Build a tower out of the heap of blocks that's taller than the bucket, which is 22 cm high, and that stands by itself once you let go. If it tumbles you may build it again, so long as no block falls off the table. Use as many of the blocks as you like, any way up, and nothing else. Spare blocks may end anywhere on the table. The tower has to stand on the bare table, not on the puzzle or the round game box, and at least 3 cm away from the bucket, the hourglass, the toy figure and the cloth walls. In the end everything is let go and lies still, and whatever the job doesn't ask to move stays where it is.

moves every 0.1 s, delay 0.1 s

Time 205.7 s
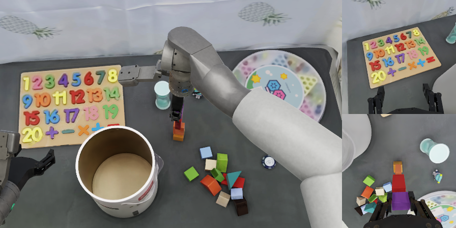C568 R503743351497600499518502598029e554656292 L419738326514561578598499482072e423721201

R499505498
R499503499
R500502500
R500502500
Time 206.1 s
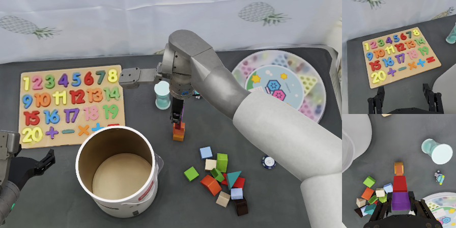C568 R503745350497600499518502598029e555657292 L419738326514561578598499482072e423721201

R499502500
R499501500500500500514
hold
R499500501500500500512
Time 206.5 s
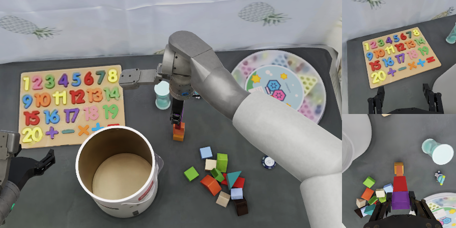C568 R503746350497600499518502598039e555657292 L419738326514561578598499482072e423721201

hold
hold
hold
hold
